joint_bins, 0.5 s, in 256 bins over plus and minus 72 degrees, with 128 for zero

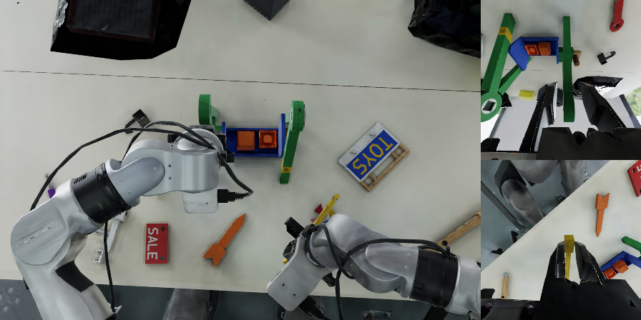R joints -94 -71 86 -42 19 18 62, 173 -63 96, -10 25 -96, 57 81 15, 13. L joints -99 56 -71 -1 19 -30 -83, 332 92 171, 46 4 -88, -8 100 0, 32. Camera 145 19 834, 24 2 -97, 10 -100 0

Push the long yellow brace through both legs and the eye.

131 150 135 135 92 103 142 0 124 129 121 128 126 129 133 105
